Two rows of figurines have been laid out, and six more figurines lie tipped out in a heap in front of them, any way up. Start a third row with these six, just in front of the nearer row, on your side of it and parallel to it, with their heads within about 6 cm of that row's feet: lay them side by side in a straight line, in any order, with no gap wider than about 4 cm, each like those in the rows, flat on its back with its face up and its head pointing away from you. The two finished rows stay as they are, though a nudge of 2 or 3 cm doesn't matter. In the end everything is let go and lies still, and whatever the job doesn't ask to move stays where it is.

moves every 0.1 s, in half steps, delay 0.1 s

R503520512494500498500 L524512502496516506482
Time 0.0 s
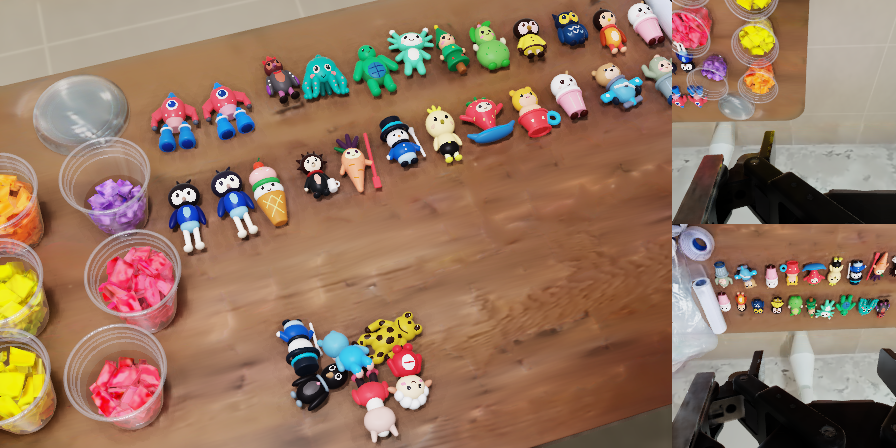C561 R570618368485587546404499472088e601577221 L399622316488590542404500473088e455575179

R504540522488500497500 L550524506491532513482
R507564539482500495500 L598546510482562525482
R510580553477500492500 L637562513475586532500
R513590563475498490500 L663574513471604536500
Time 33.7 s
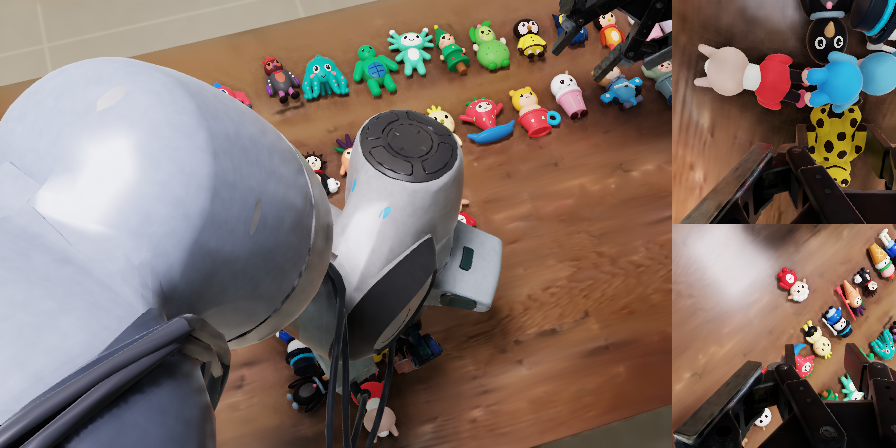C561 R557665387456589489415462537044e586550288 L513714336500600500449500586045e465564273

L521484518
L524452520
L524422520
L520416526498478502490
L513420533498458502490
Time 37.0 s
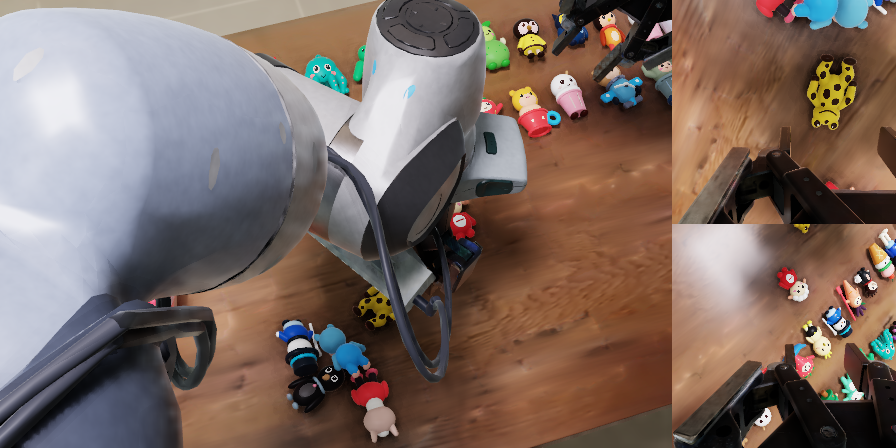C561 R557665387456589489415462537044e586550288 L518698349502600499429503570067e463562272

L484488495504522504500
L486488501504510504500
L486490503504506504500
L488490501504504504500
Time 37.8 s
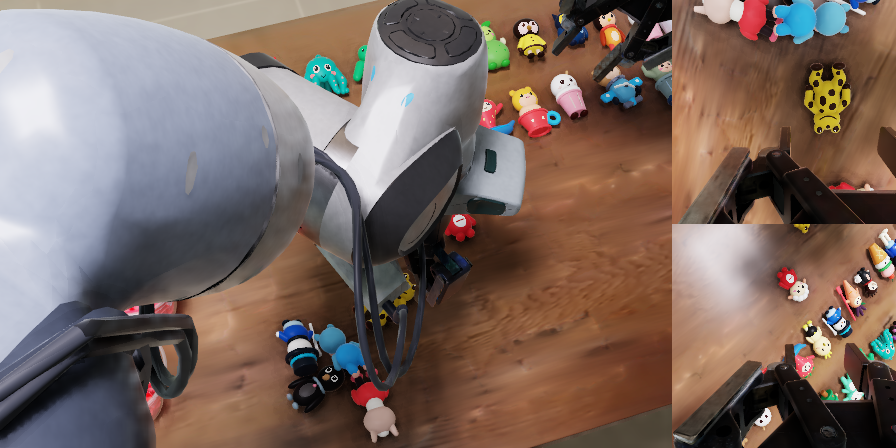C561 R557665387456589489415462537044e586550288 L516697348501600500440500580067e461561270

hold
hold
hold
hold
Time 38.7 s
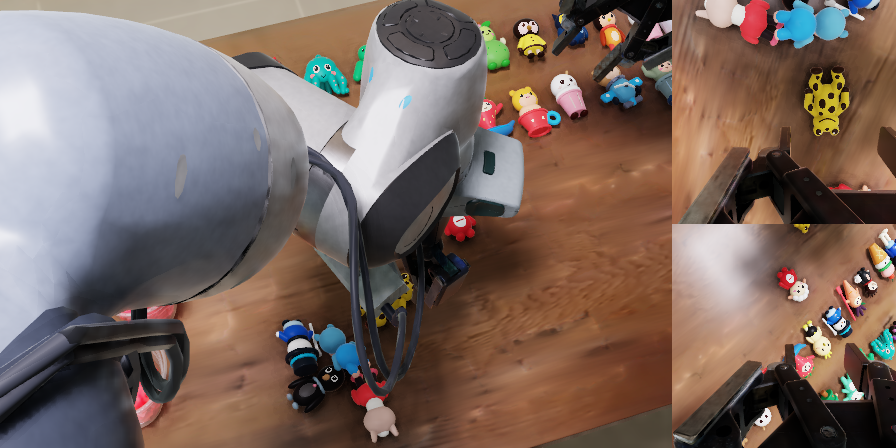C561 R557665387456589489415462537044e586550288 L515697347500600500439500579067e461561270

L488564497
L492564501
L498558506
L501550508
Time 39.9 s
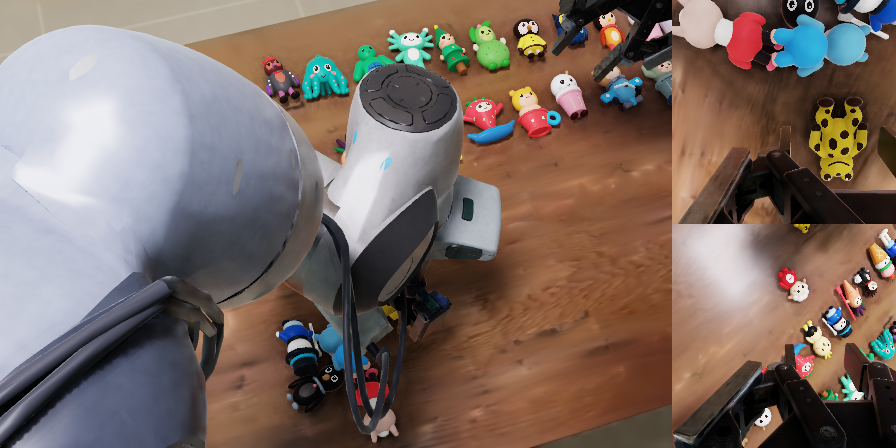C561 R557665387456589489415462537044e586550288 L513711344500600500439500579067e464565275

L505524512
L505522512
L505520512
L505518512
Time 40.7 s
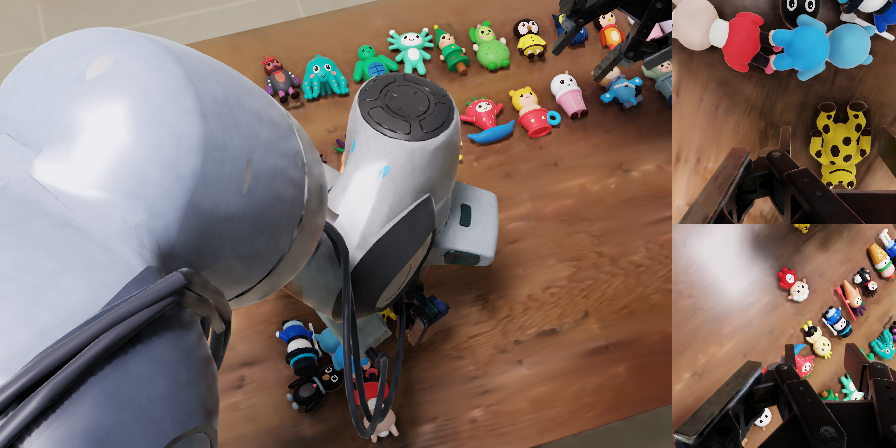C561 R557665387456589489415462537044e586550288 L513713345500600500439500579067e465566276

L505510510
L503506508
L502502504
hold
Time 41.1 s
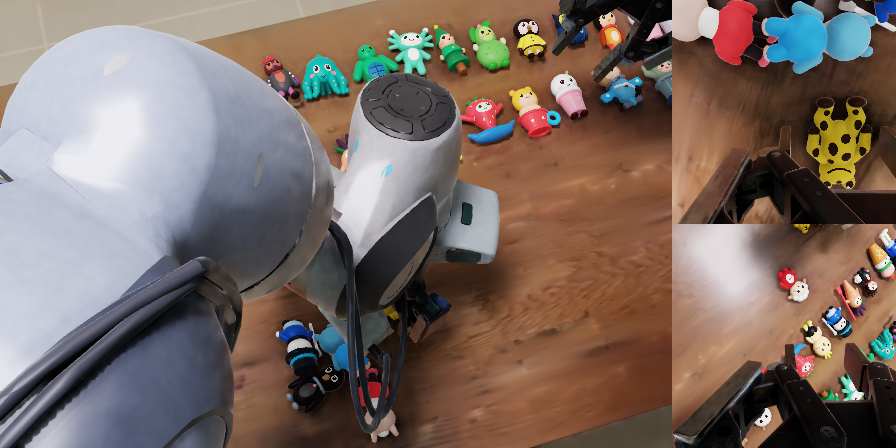C561 R557665387456589489415462537044e586550288 L514715346500600500439500579067e466568278

L498496498
L498496498
L498496498
L498496498
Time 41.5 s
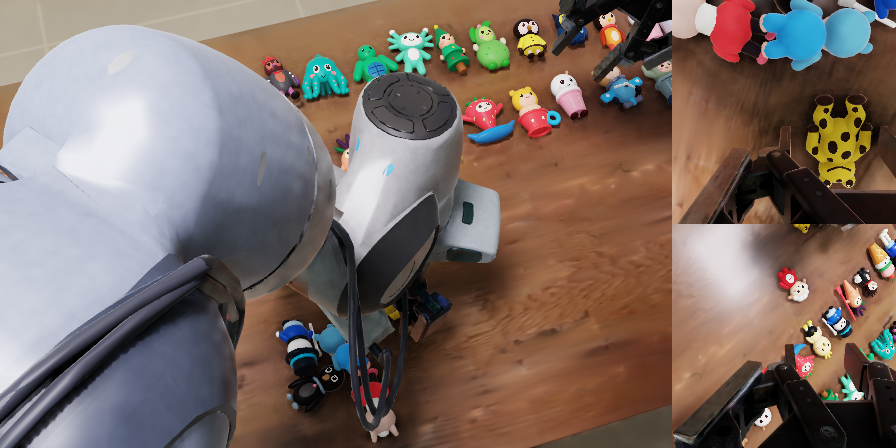C561 R557665387456589489415462537044e586550288 L514715346500600500439500579067e466568278

L498496498
L498496498
L498496498
L498496496
L498496496
L498496496
L498496496
L498496496
L498496496
L498498496
L498498496
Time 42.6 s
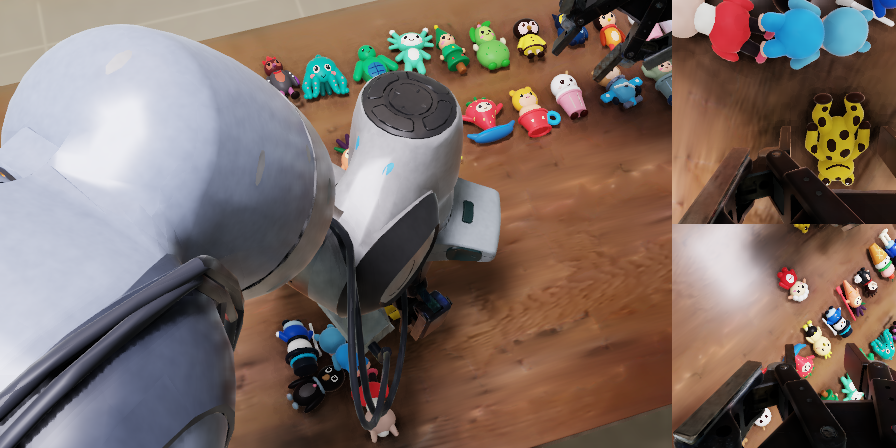C561 R557665387456589489415462537044e586550288 L514714347500600501439500579067e466568278

L496500496
L498500496
hold
hold
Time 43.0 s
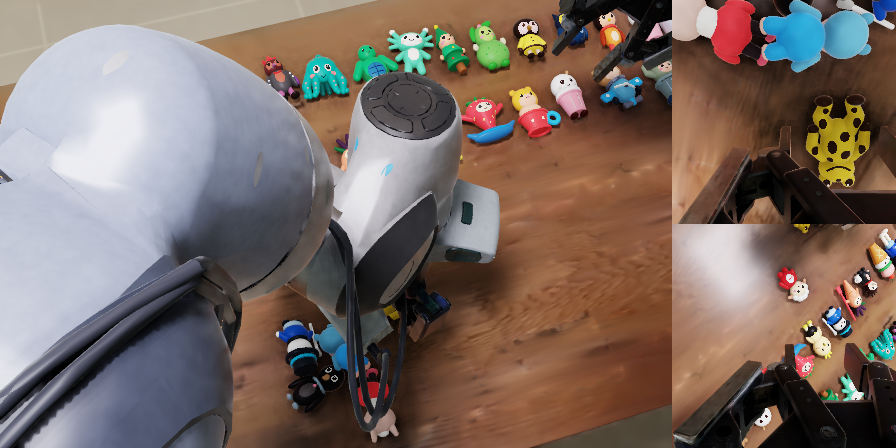C561 R557665387456589489415462537044e586550288 L514714346500600500439500579067e466567278

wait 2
L502502500
L502502502
L502502502500498500460
L502502502500498500460
L502502502500498500460
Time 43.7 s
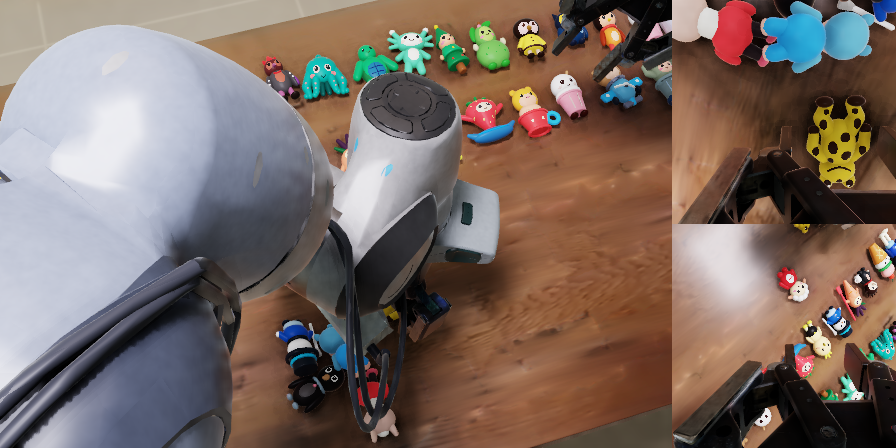C561 R557665387456589489415462537044e586550288 L514714346500600500439500580058e466567278

L502502502500498500460
L502504502500498500460
L502504502500498500460
L502504502500498500460
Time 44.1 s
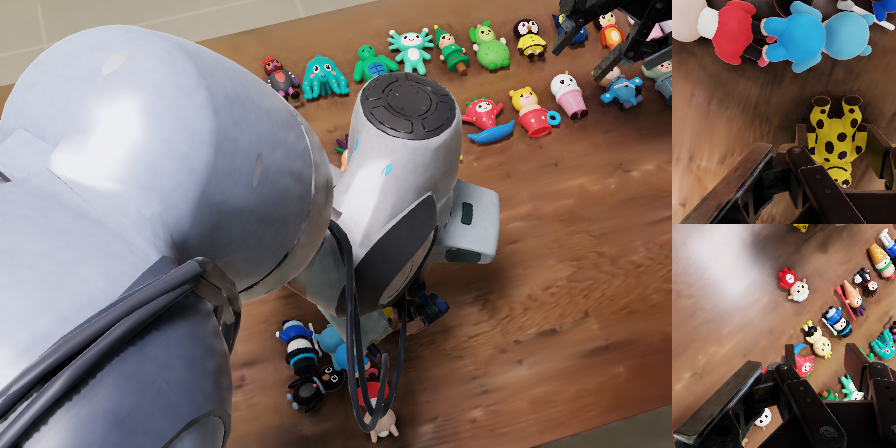C561 R557665387456589489415462537044e586550288 L514714346500600500439500580045e466567278

hold
hold
hold
hold
hold
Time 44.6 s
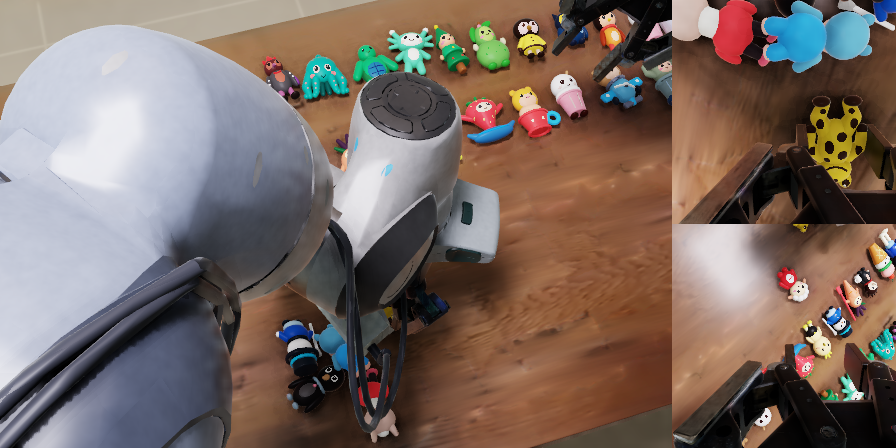C561 R557665387456589489415462537044e586550288 L514714346500600500439500579045e466567278

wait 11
L500480500
L500456500
L503442512500474500490
L502428524498448500490
L505432543498410500490
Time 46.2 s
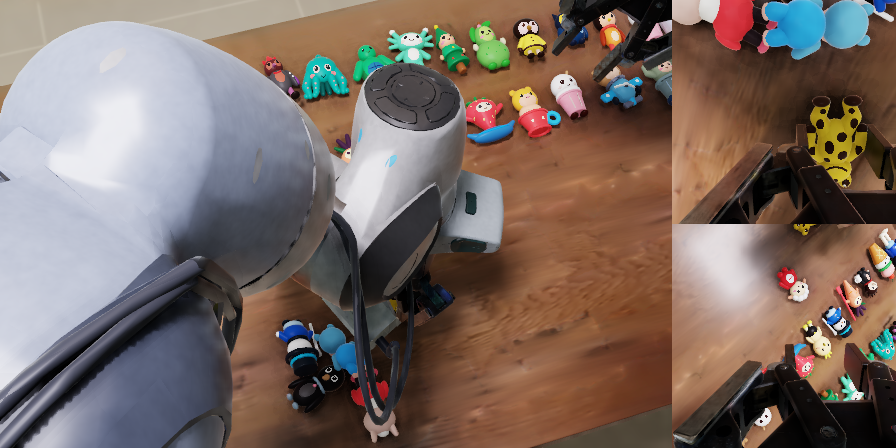C561 R557665387456589489415462537044e586550288 L515712348501600501434500575045e466567278

L508440555498384500490
L511452563500370500490
L515464565500366500490
L515480559498384500490
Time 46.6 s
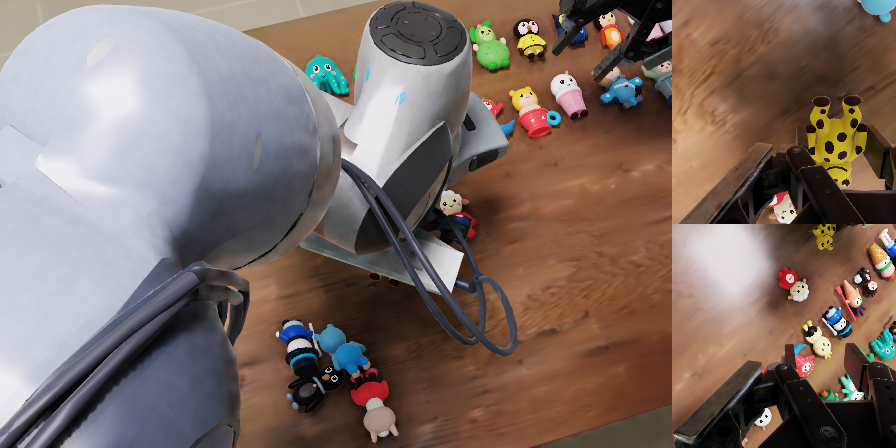C561 R557665387456589489415462537044e586550288 L515705357500600501403500525045e467567277

L516492553498402500490
L511510537498434500490
L508522523498456500490
L503526510498476500490
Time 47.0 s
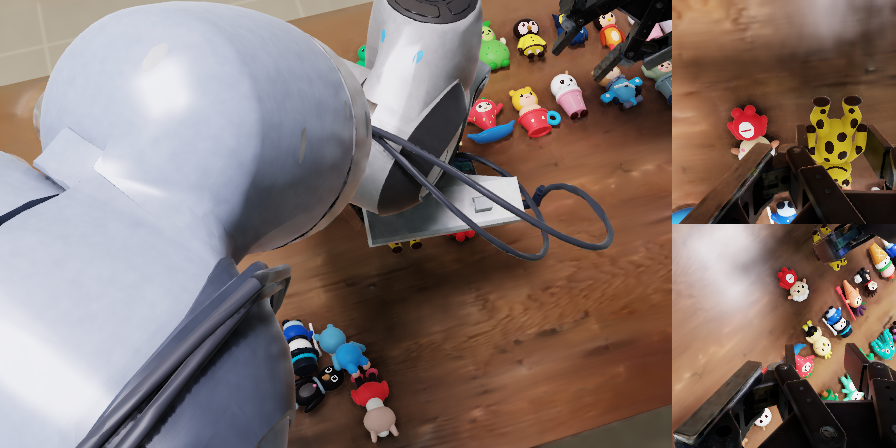C561 R557665387456589489415462537044e586550288 L517705365500600502403501477045e471571279

L502526504498488500490
L502522502
L502516504
L504512504
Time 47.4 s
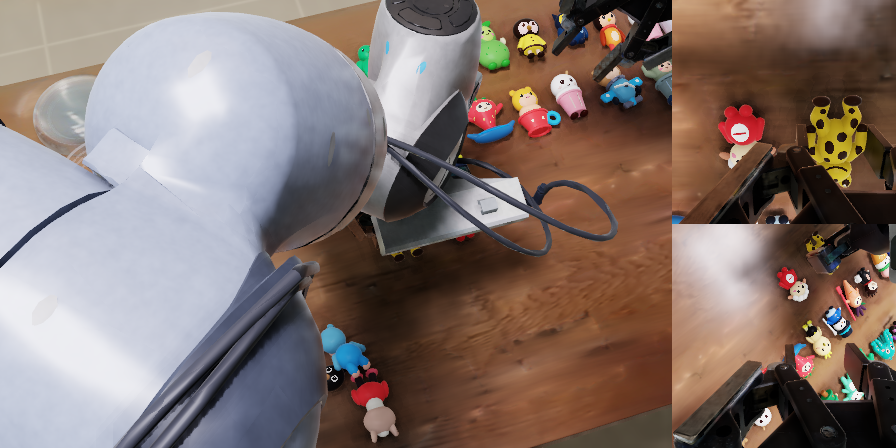C561 R557665387456589489415462537044e586550288 L517711365499600500405499470045e473574281

L504508504
L504500504
L504494502
L506490502
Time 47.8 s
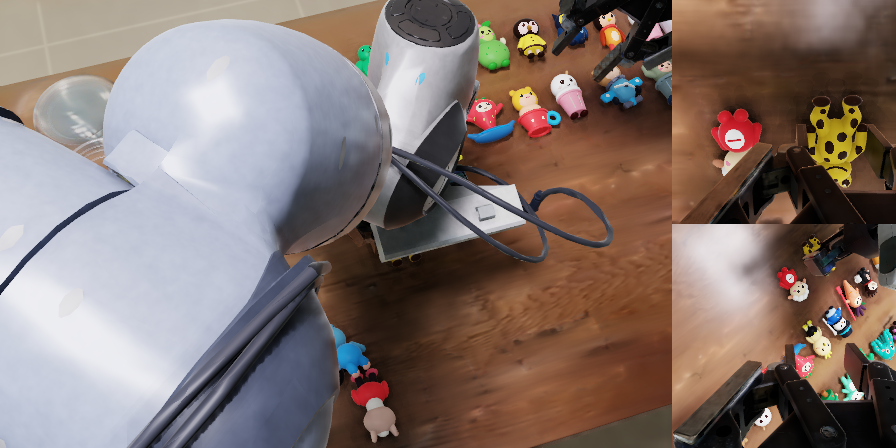C561 R557665387456589489415462537044e586550288 L517713365499600500405499470045e474576283

L506488502
L506488502
L504488502
L504490500
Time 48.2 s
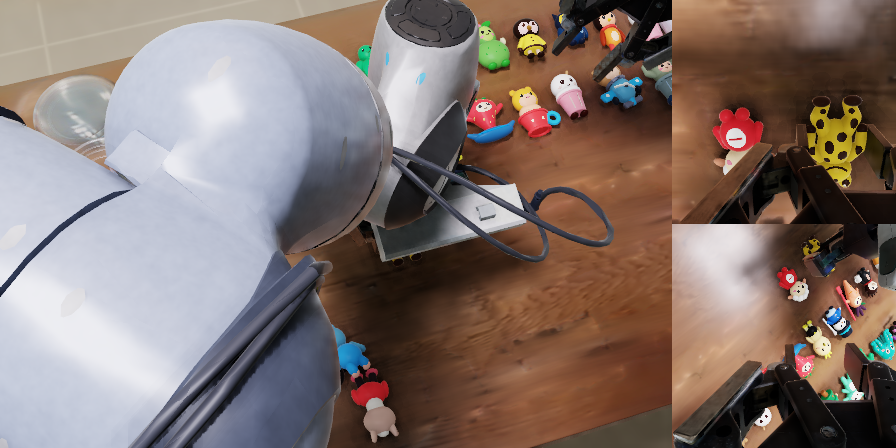C561 R557665387456589489415462537044e586550288 L517713366499600500405499470045e474576283

L502490498
L500492496
L498492496
L498492496
L498492496
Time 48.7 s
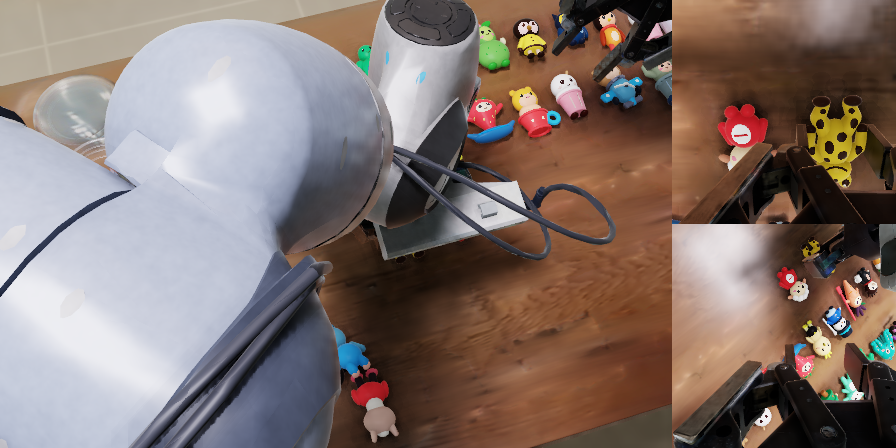C561 R557665387456589489415462537044e586550288 L518713366500600501405500469045e474576283

L496494496
L497498494
L495500494
L495502494
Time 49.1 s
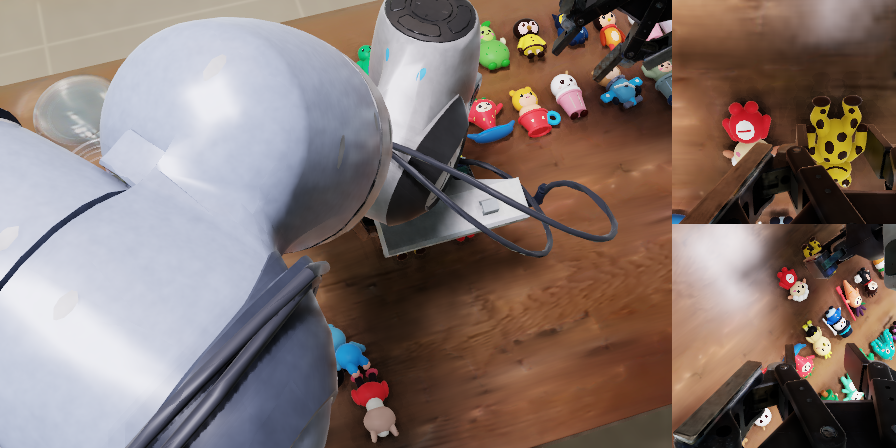C561 R557665387456589489415462537044e586550288 L518712366500600501405501469045e474575282

L497502494
L498500496
hold
hold
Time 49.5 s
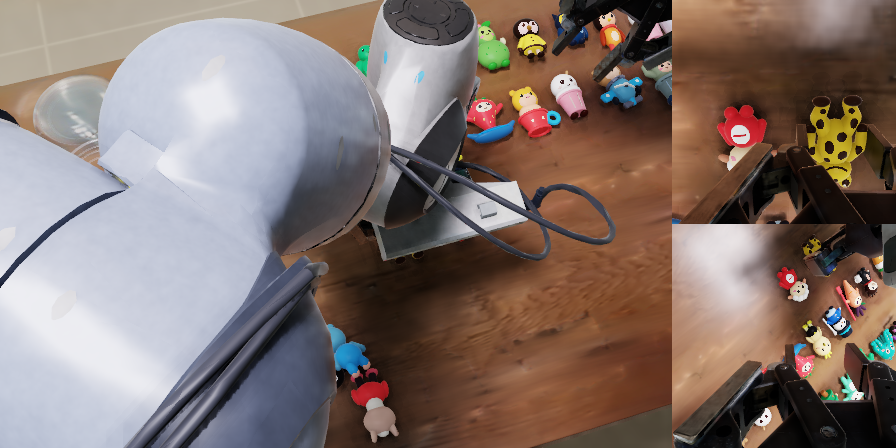C561 R557665387456589489415462537044e586550288 L517712366500600501405500469045e474575282

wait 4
L498506502
L498512504
L498510504500500500514
L500510506500500500512
L500482506500500500512
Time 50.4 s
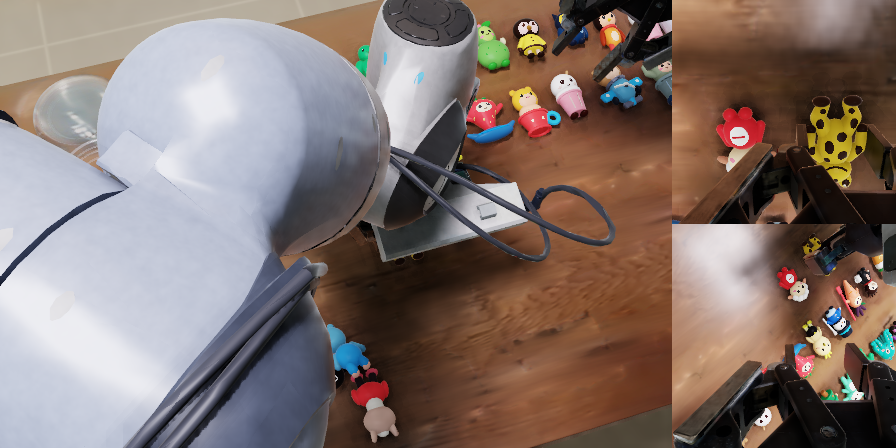C561 R557665387456589489415462537044e586550288 L517712365500600501405500469047e474575282

L500456504500500500508
L497432488498502500494
L492414471494502500494
L478428420486504499495
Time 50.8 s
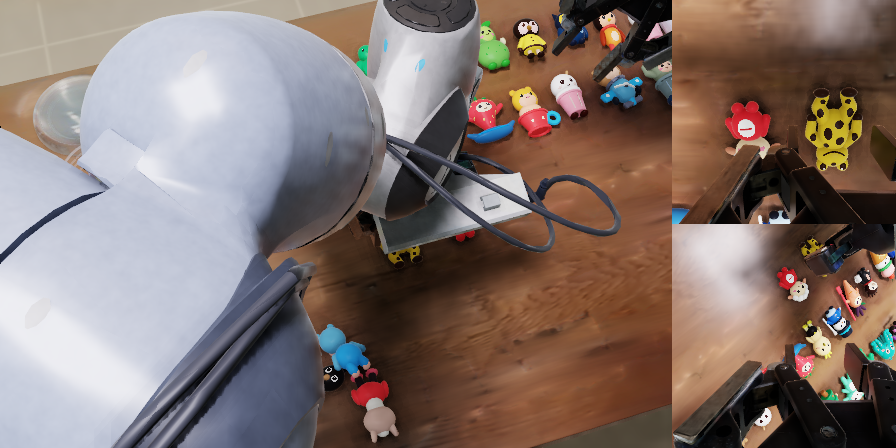C561 R557665387456589489415462537044e586550288 L518707365501600500405501469054e472572280

L466450377480506496500
L457470338474506496500
L455480314471506492500
L458482324473506492500
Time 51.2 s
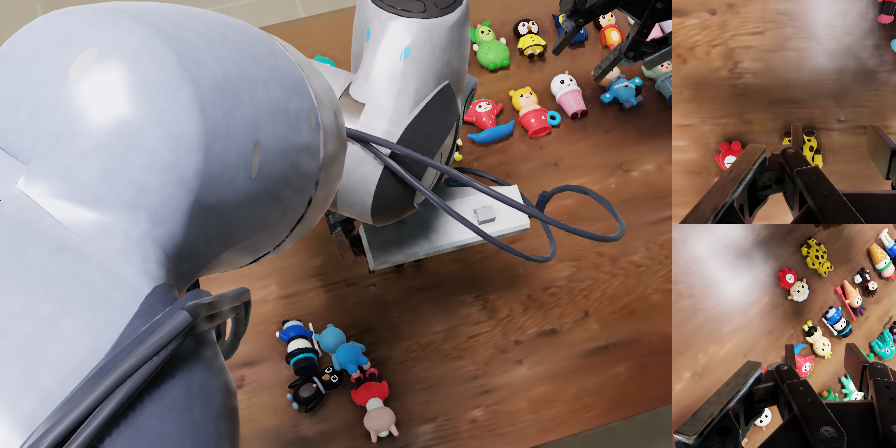C561 R557665387456589489415462537044e586550288 L515700349502599490404499471052e466564272

L461478342477506492500
L467478383483504493500
L475480416487502493500
L484486455492502495500
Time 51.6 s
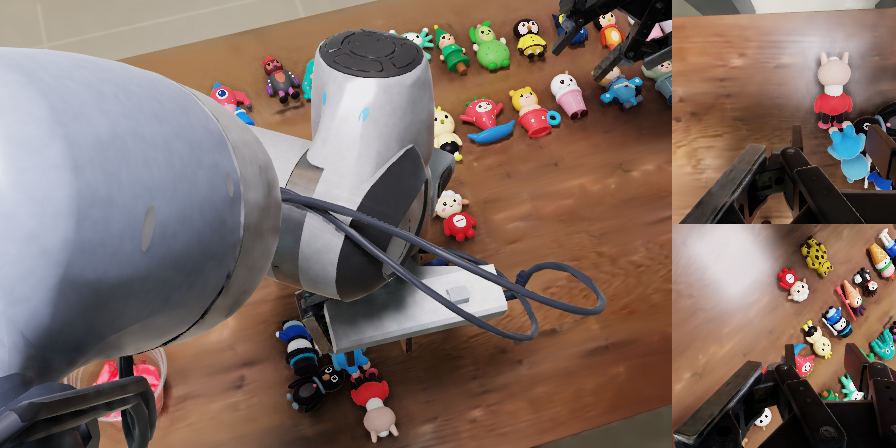C561 R557665387456589489415462537044e586550288 L510698325505597478403499474052e459557264

L492490481
L498492500
L502494506
L501494508
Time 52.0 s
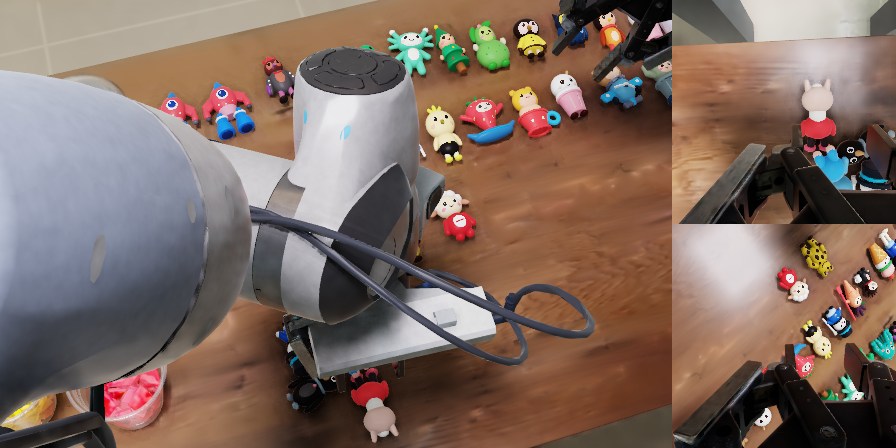C561 R557665387456589489415462537044e586550288 L508697320506597475403500475052e456556261

L501494508
L501494508
L501494508
L503496506
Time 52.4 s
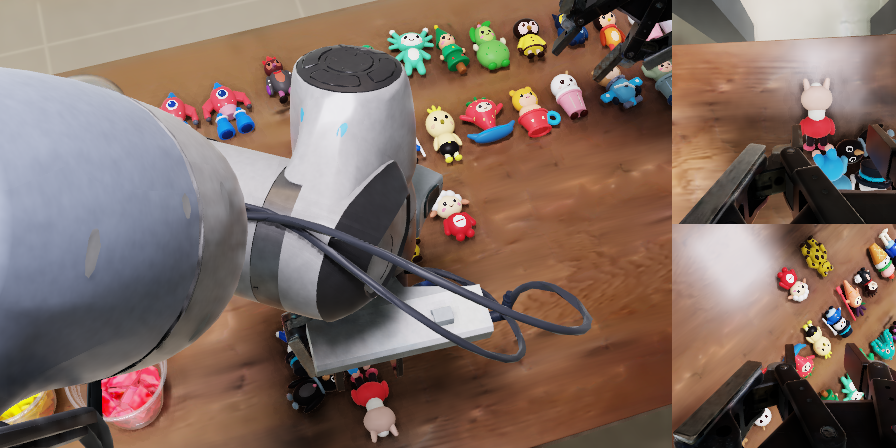C561 R557665387456589489415462537044e586550288 L508697321506597475403500475052e456556261

L504496504
L504500500
hold
hold
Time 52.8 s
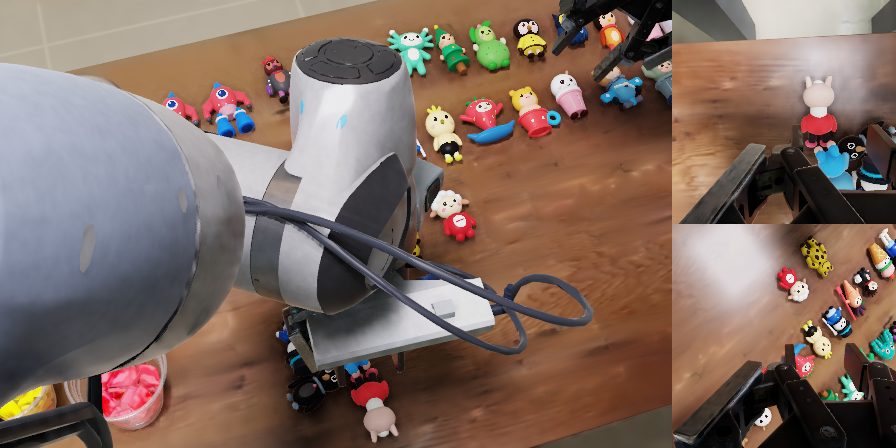C561 R557665387456589489415462537044e586550288 L508696321507597475403500475052e455556261

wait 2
L505520484
L509538467
L511556459500498502500
L509566461
